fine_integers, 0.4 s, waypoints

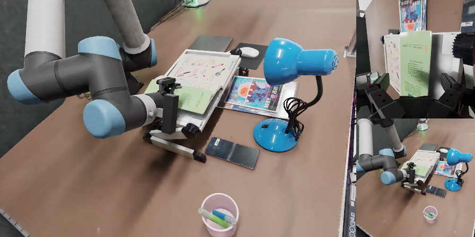R 438 -165 202, 1 82 -58, 2 -58 -82, 85. Camera 746 -544 634, -45 53 -72, 86 47 -19
43845,-16532,20200,-21850,-237,-199,8499

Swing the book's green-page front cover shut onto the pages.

43961,-13619,18200,-22009,-295,-202,8500
